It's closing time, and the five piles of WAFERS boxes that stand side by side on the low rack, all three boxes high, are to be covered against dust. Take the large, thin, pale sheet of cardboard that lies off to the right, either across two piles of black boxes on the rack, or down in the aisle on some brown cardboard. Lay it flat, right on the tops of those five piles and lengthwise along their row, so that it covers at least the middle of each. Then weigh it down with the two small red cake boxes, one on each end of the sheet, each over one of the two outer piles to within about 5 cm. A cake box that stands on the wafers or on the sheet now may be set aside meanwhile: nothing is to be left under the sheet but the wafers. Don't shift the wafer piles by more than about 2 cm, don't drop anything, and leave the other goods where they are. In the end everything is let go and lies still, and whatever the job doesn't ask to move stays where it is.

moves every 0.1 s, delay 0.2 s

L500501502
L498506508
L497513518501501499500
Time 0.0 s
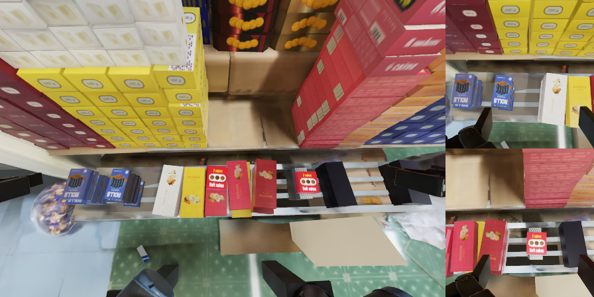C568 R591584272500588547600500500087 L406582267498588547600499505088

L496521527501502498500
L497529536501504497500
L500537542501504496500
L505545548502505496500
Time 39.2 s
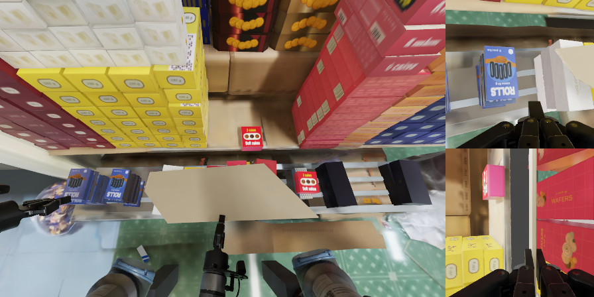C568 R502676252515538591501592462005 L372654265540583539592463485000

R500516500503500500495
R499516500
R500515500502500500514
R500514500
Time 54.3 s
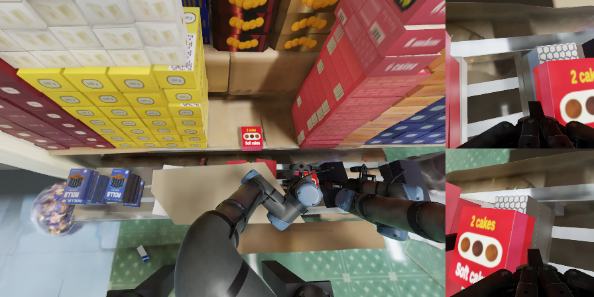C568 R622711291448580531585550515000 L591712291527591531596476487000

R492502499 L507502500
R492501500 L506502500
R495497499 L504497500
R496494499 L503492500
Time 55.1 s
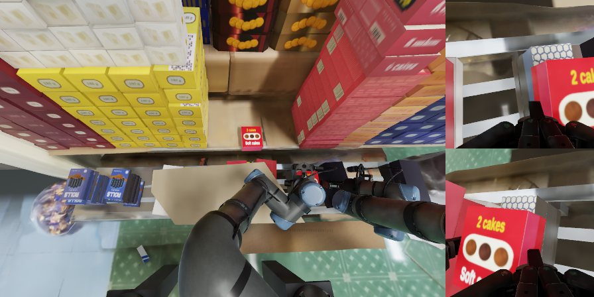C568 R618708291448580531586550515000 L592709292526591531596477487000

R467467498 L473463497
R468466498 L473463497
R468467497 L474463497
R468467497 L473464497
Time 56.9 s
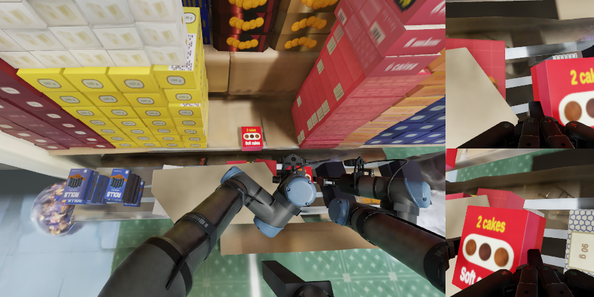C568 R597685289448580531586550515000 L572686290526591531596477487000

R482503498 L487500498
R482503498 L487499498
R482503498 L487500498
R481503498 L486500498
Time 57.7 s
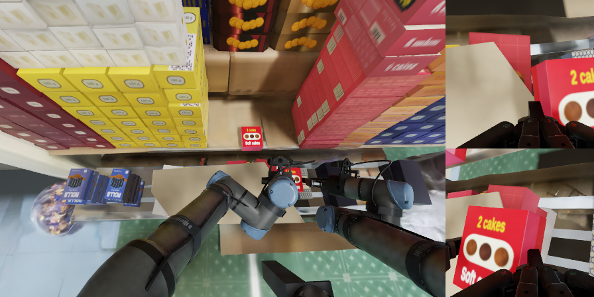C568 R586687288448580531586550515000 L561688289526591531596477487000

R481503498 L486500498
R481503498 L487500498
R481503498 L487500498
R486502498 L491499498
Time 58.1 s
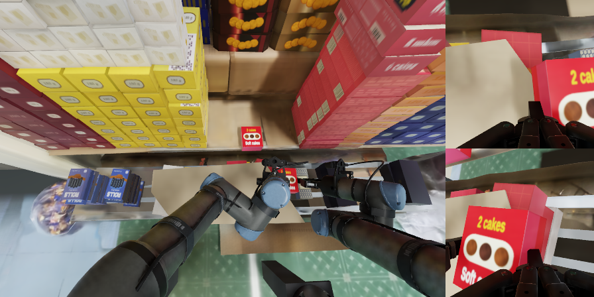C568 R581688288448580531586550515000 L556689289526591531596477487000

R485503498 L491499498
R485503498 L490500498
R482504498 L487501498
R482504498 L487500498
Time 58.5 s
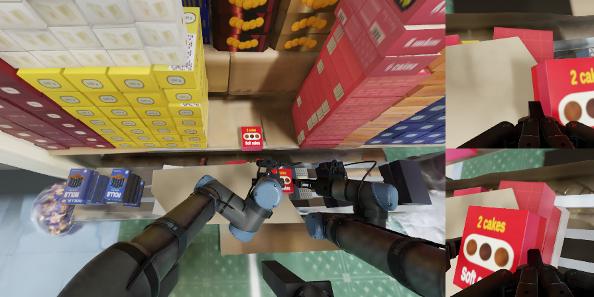C568 R576689288448580531586550515000 L551690288526591531596477488000

R485503498 L491500498
R487505498 L492502498
R487508498 L493505499
R489507498 L495505499
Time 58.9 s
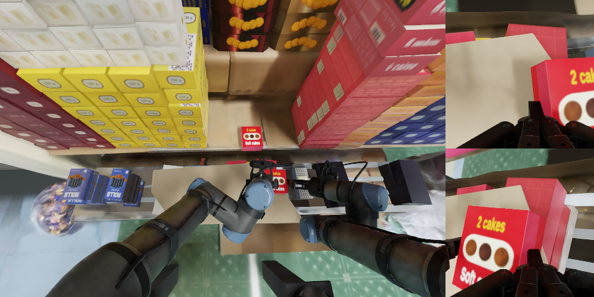C568 R571690287449580532586549515000 L546691288526591531596477488000

R492508498 L498506499
R494508498 L500507499
R493512498 L499510499
R494511498 L499510499
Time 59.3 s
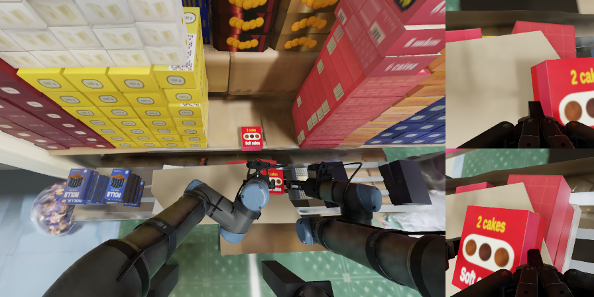C568 R569694287449580532586549515000 L543694288526591531596477487000

R495508499 L500507499
R497505499 L501503499
R502501499 L498500500
R506500499 L494498500
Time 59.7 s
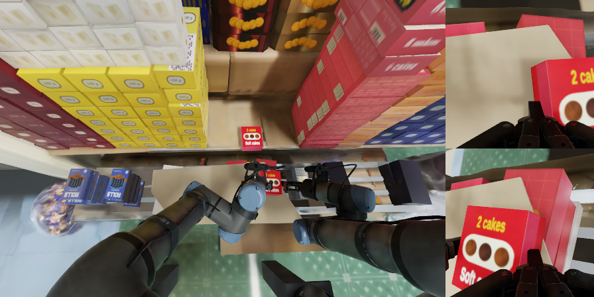C568 R568697287449580531586550515000 L542697288526591531596477487000

R508499499 L492498500
R508498500 L492497501
R506490501 L494490501
R505483502 L494482502
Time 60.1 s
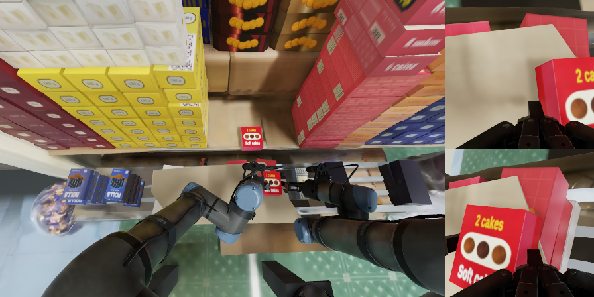C568 R570697286448580531585550515000 L540698287527591531596476487000

R504471505 L492470504501499499500
R504465506501500499500 L490465506
R493465517504502494500 L484464515504499498500
R482470525507503490500 L479469523506500497500
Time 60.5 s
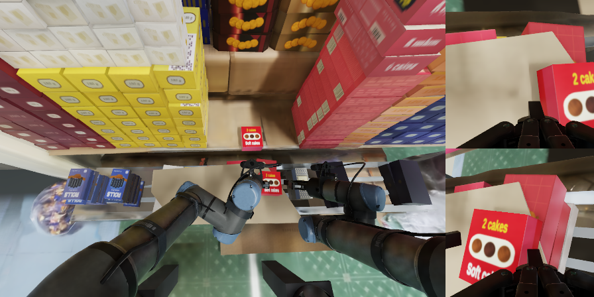C568 R572690287448580531585550515000 L538691289527591532596476487000

R478480524506503490500 L481479522506500497500
R485486517504502494500 L487485515504500497500
R490492511503501496500 L492490510502500498500
R490491511503501496500 L492490510502500498500
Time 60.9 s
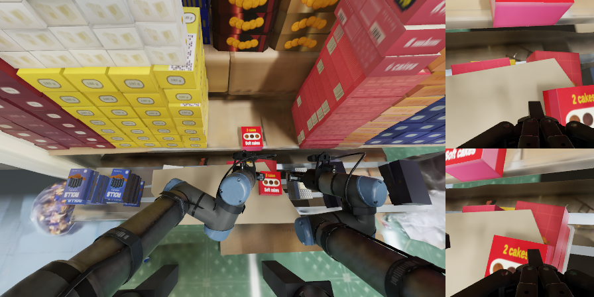C568 R567681295458582538591540515000 L532681295530588537595473486000

R490491511503501496500 L492490510502500498500
R490491511503501496500 L492490510503500498500
R492493509502501497500 L493492508
R491492509503501496500 L493492508503500499500
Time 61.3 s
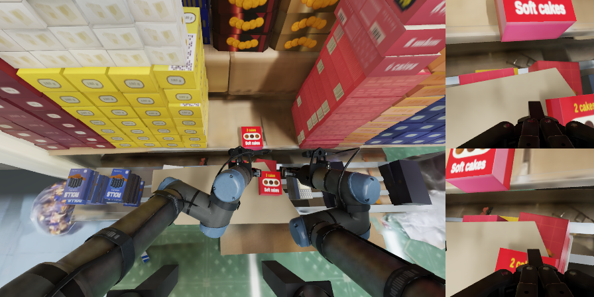C568 R563678299462583541593535515000 L529678299532586539595472486000

R491493509502501496500 L493492508
R490492510503501496500 L492491509503500498500
R492493509502501497500 L493491508
R493493508502501497500 L494492508
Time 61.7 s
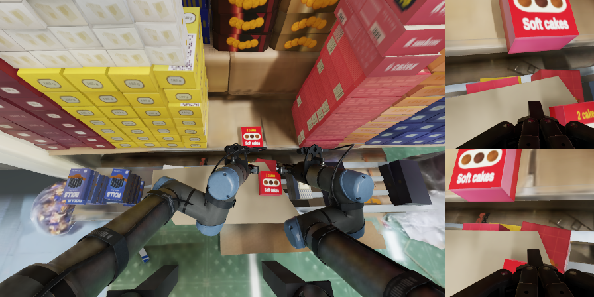C568 R560675302467584544594529515000 L526676302533585542595471485000

R493494507502501497500 L495493507502500499500
R493494507502501498500 L495493506
R494495506502500498500 L495493505
R495495506 L496494505501500499500
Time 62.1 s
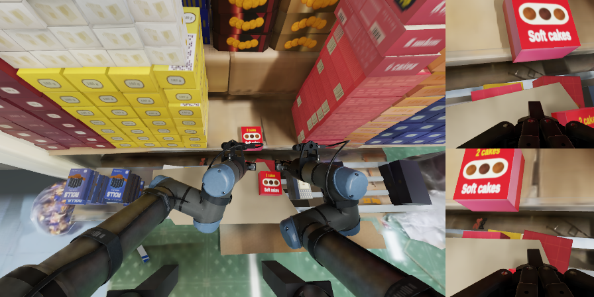C568 R558673305471584546596525514000 L524674305534584543594470485000

R496496503501500498500 L497496504
R496496503 L498495504
R496496503501501498500 L497496503501500499500
R496497504 L497495504
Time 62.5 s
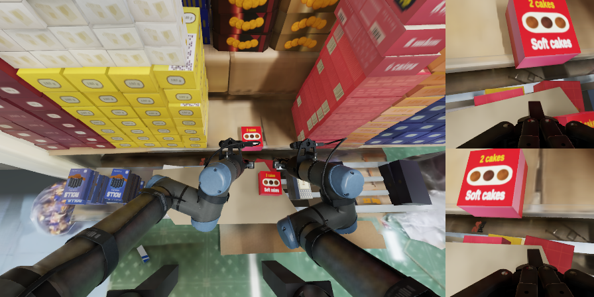C568 R556672307473584548596523514000 L523672306535583544594469484000

R496497504 L497495504502500499500
R497497503501500499500 L498496503
R497498502 L498496503
R497498502 L498497502
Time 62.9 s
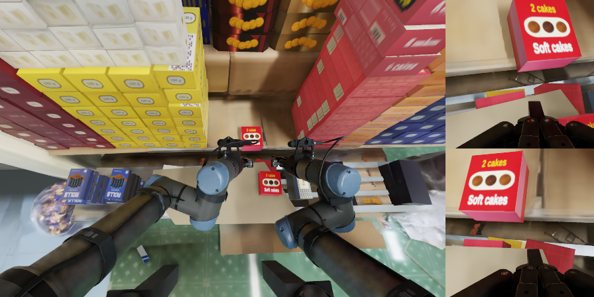C568 R555671308475584549597521514000 L522671307535582545594468484000

R498498502501500499500 L498496502
R498498502 L498496502
R498498502 L498496502501500499500
R497498501 L499497502
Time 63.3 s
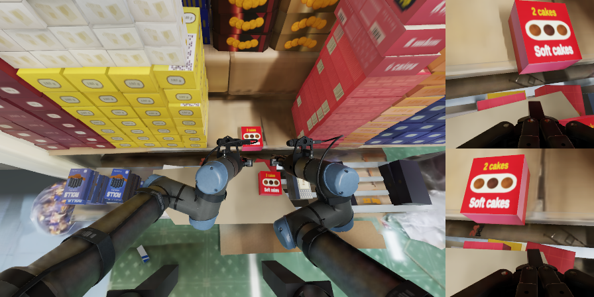C568 R555671309476583550597520514000 L521671308535582545594468484000

R497497502501501499500 L499496502
R497497502 L499497502
R498497502 L498497502
R498498501 L498497502501500500500
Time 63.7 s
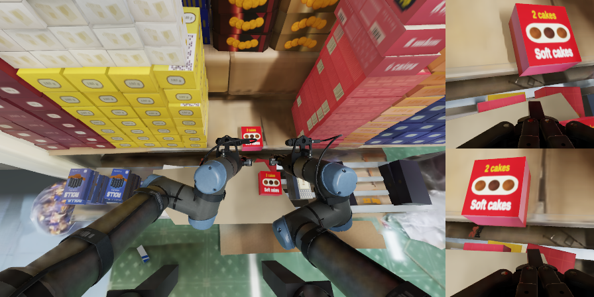C568 R554670310477583550597519514000 L521670308536581546593468484000

R498498501 L498497502
R497498502501500499500 L498497502
R498498502 L498497502501500499500
R498498501 L499497502
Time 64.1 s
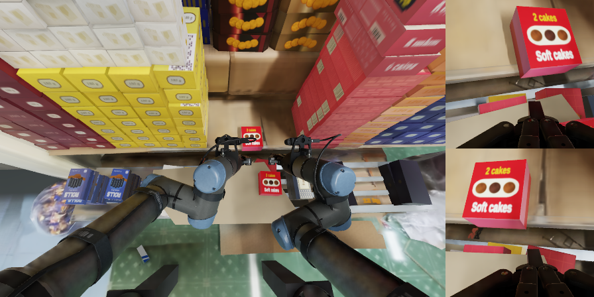C568 R554670310477583551597518513000 L520670309536581546593468484000

L500497501
hold
hold
hold
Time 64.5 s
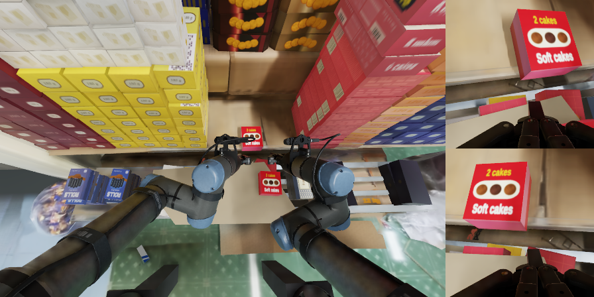C568 R553669311478583551598518513000 L520669310536580547593467484000

R499501503 L500500503
R500502506 L500502506
R500505511 L500504511
R501506513 L501506513
R500507514 L501507514
R500506514 L501508514
R500507514 L500508514
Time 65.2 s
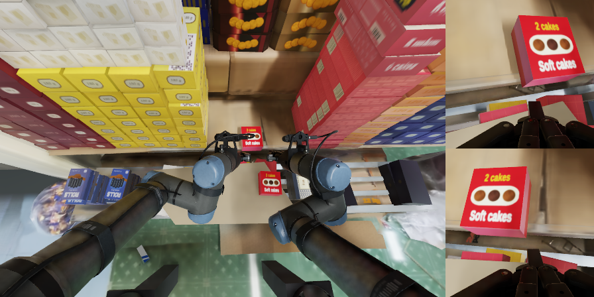C568 R553671315478583551598518513000 L520670313537580547593467483000

R500507515 L500507515
R500507514 L500507514
R500506514 L500507515
R500507514 L500508514
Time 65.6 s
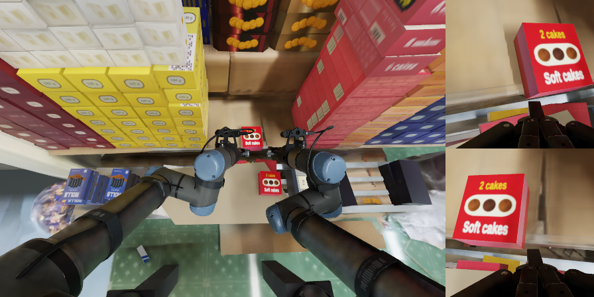C568 R553673320478583551598518513000 L520673319537580547593467483000

R499507515 L500508515
R499507515 L500508514
R500507514 L500507514
R500507514 L500507514
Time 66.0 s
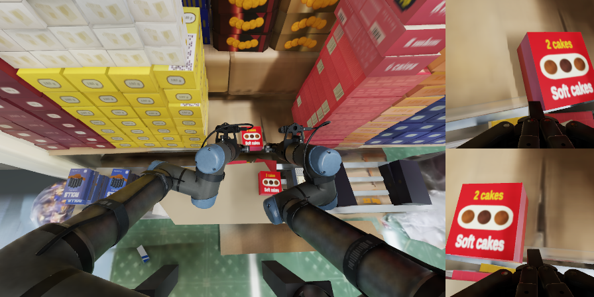C568 R552675325478583551598518513000 L521675324537580547593467483000

R500507514 L500507514
R499507514 L500508515
R500508514 L500508514
R500508514 L500508515
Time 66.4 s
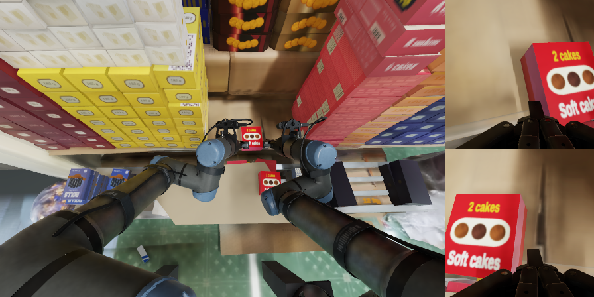C568 R552677331478583551598518513000 L521677330537580547593467483000

R500507514 L499507514
R498506511 L501507512
R497506509 L503506508
R495505504 L506505504
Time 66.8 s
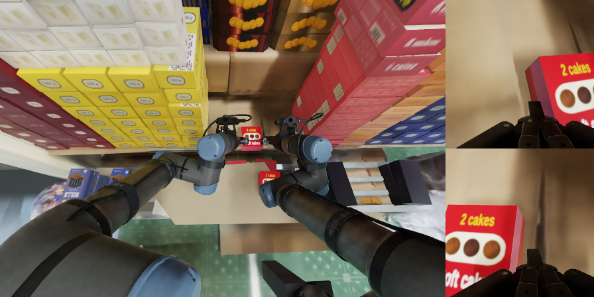C568 R552680336478583551598518513000 L521679335537580547593467483000

R493505501 L507505502
R493503499 L507504500
R494503500 L506503500
R495497499 L506497499
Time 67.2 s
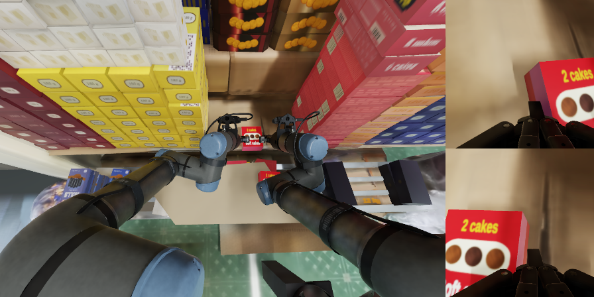C568 R550681337478583552598517513000 L523681336536580547593467484000

R495493499 L505493499
R496483494 L505483494
R496476489 L505475489
R496475483 L505474482
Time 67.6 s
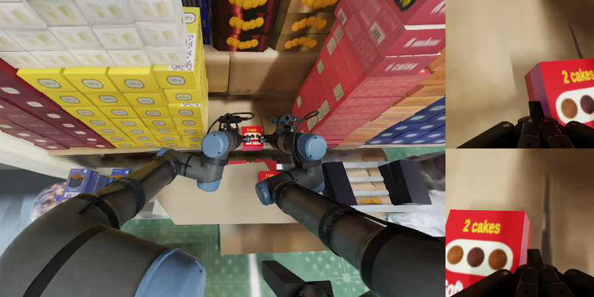C568 R550679337479583551598517513000 L523680336536581547593468484000

R496479480 L504478480
R496489486 L504487486
R496495494 L505494493
R496500499 L504499498
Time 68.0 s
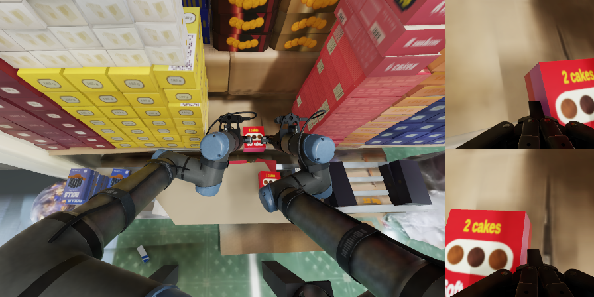C568 R550672332479583552598517513000 L523672331536581547593468484000

R496500499 L504499498
R496500499 L504499498
R496500499 L504499498
R496500499 L504499498
R496500499 L505499498
R495501493 L504500493
R495502487 L503500487
R495502483 L502500482
R495501483 L503499482
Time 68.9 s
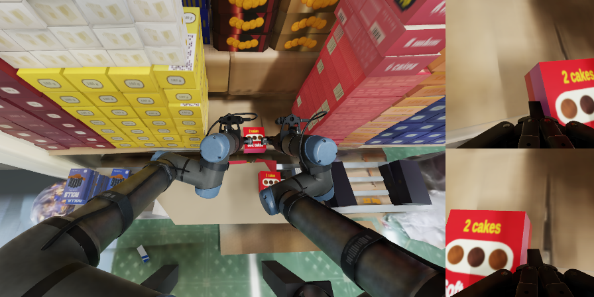C568 R549671329479583551598517513000 L523672328536581547593468484000

R495501483 L503500482
R495501483 L503500483
R494501483 L502500483
R494501483 L502500483
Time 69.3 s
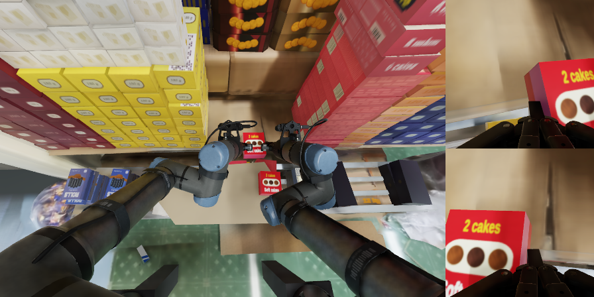C568 R549672323479583551598517513000 L522672322536581547593468484000

R495500486 L503500485
R495500486 L503500486
R494501486 L502500485
R493501483 L501500482
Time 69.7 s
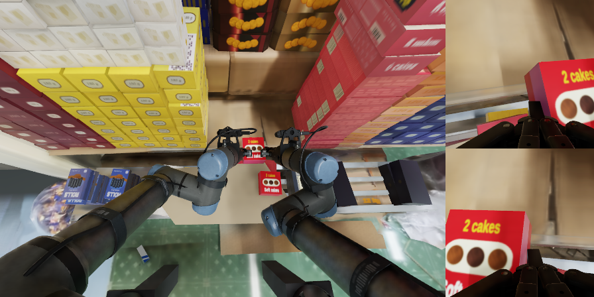C568 R548673318479583551598517513000 L522673318536581547593468484000

R494501483 L502500482
R495501483500499502500 L502500482
R495501488 L502500487
R491501489 L499500488
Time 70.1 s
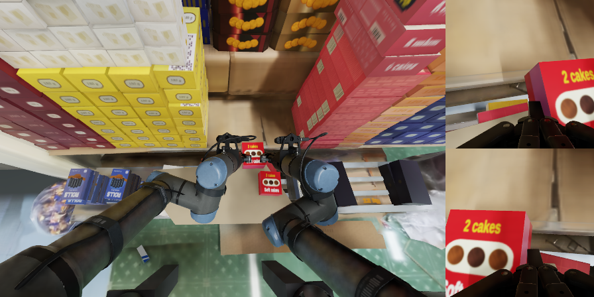C568 R548673313479583551598517513000 L521674312536581547593468484000

R488501489 L496500489
R486501487 L493501486
R486501487500498502500 L493501487
R488501489 L495501489
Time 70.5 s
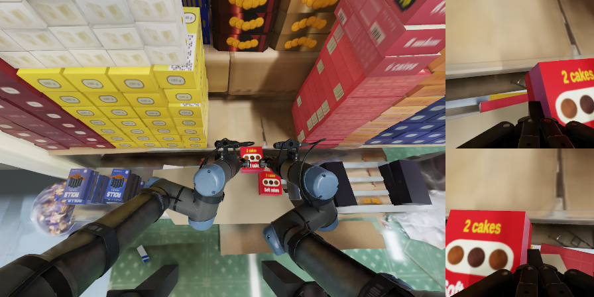C568 R545674308478583551598518513000 L519674307536581547593468484000

R486501492 L493501492
R483501494 L491501494
R481501495 L488501494
R481502495 L488501494
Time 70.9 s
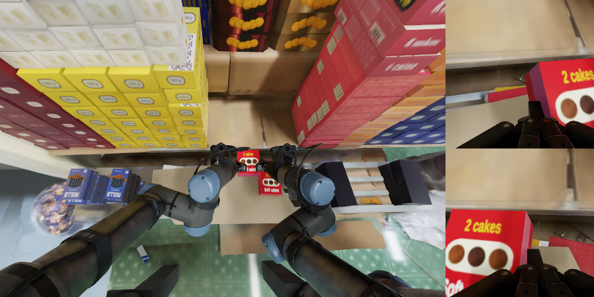C568 R541675305477583551597519514000 L515675304536581547593468484000

R481502495500499502500 L488501494
R485502496 L493500495
R485502496 L493500495
R483502496 L491501495
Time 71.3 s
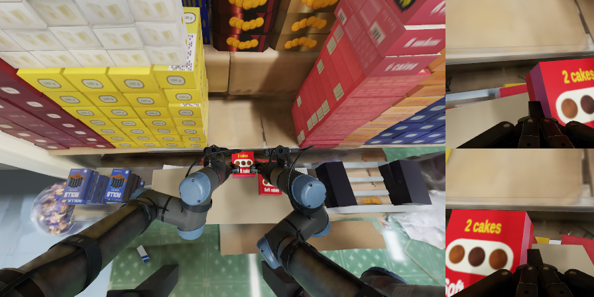C568 R536676304476583551597520514000 L510676303536581547593468484000

R480502495 L488501495
R480502495500499502500 L488501495
R480502495 L488501495
R484501496 L491501496
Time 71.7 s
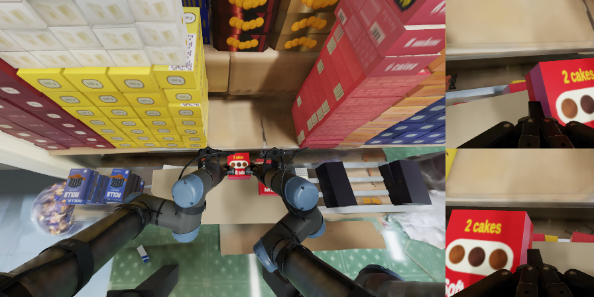C568 R531677303476583551597520514000 L505677302536581547593468484000

R484501496 L491501496
R483501496 L490501496
R480502496500498501500 L487501495
R481502496 L488501495
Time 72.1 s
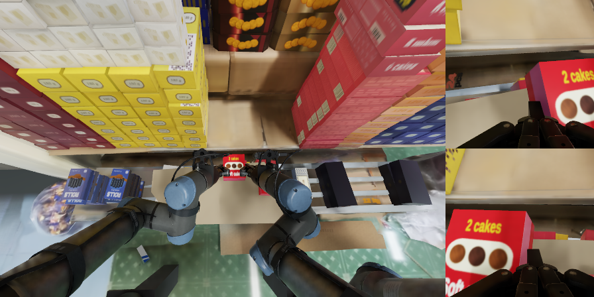C568 R526678301475582551597521514000 L500678300536581547593468484000

R481502496 L488501495
R484501496 L491501496
R483501497500499502500 L490501496
R482501496 L490501496
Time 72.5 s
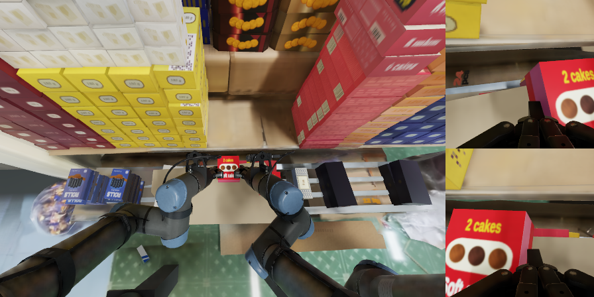C568 R520679300474582550597521515000 L494679299536581547593468484000

R480502496 L487501495
R480501496 L488501495
R480502496 L487501495
R484501496 L491501496
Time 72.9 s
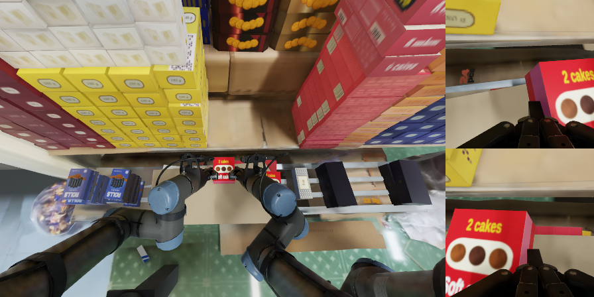C568 R515680299473582550596522516000 L489680298536581547593468484000

R484501496500499502500 L491501496
R483501496 L490501496
R480502496 L487502495
R480502496 L487502495
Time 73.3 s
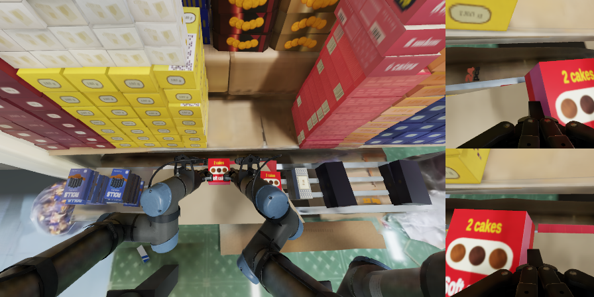C568 R511680298472582550596523516000 L485680297536581547593468484000

R481502496500499501500 L487502495
R484501496 L491501496
R484501496 L491501496
R483501496500499502500 L490501496
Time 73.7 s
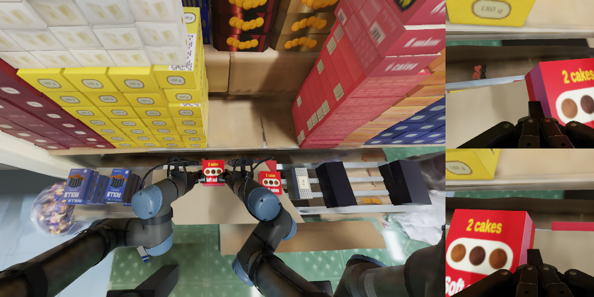C568 R505681296472582550596523516000 L479681295536581547593468484000

R480502496 L487502495
R480502496 L487502495
R480502495 L487502495
R484501496 L491501496
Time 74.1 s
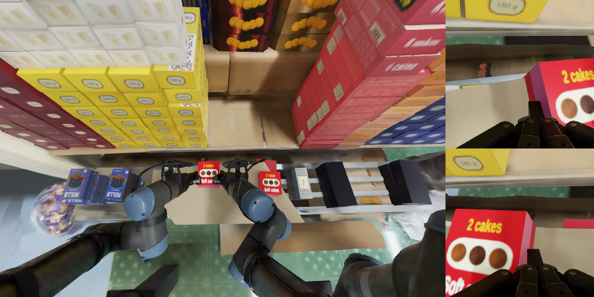C568 R500682295471582550596524517000 L474682294536581547593468484000

R484501496500499501500 L491501496
R483501496 L490502496
R481502495500499502500 L487503495
R481502495 L487502495
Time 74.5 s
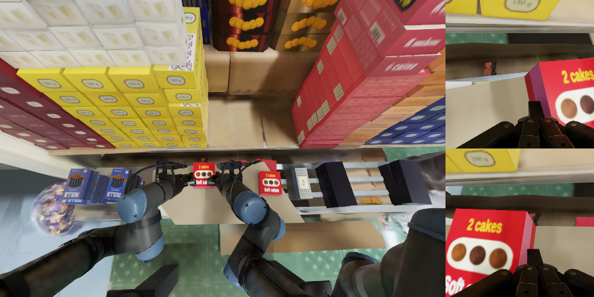C568 R494683294470581550595525517000 L468683293536581547593468484000

R481502495 L487502495
R484501496 L490501496
R484502496500499501500 L491502496
R483502496 L490502496
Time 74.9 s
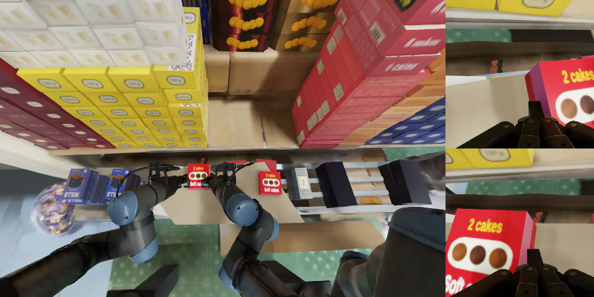C568 R490684293469581550595526517000 L464684292536581547593468484000

R481502495 L487503495
R481501495500499501500 L487502495
R481502495 L487502495
R484502496 L490502496
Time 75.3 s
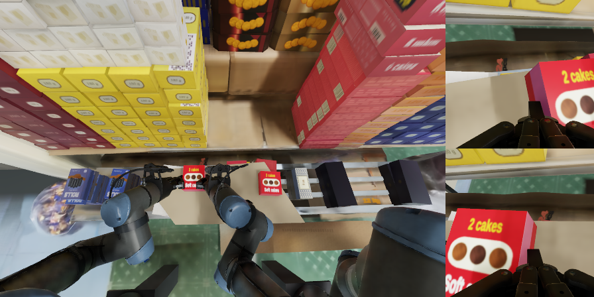C568 R484685291469581550595526518000 L458685290536581547593468484000

R484502496500499501500 L491502496
R483502496 L490502495
R481502495 L487502495
R481502495500499502500 L487502495
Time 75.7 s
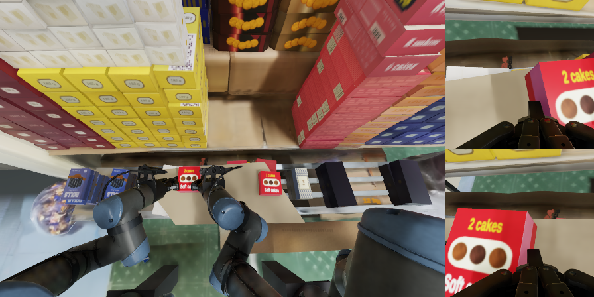C568 R479686290468581550595526518000 L453686289536581547593468484000

R481502495 L488503495
R484502496 L491502496
R484501496 L490502496
R483501495 L490502496
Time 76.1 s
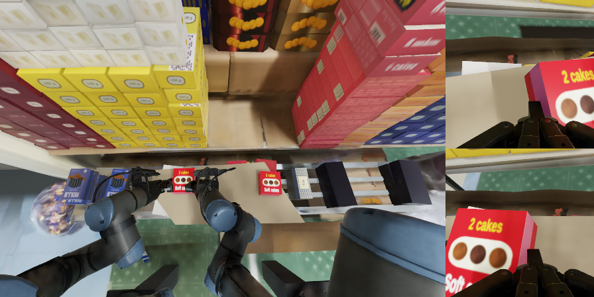C568 R473687289467580550594527519000 L447687288536581547593468484000

R481502495500499501500 L487503495
R481502495 L487503495
R481502495 L487503495
R484501495 L491502496
